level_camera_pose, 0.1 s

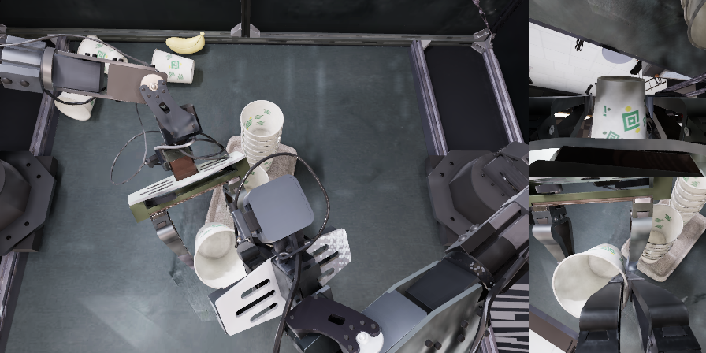R -2 451 107, -44 69 57, 85 13 51, 1. L -41 490 106, 30 67 -68, 89 5 44, 62. Camera 711, 4 92 40, 100 -5 0
R499613277456569557585513551001 L490622276530567432589505544062

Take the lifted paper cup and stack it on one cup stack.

R500613276455569557585513551000 L488617282532567433589504546063
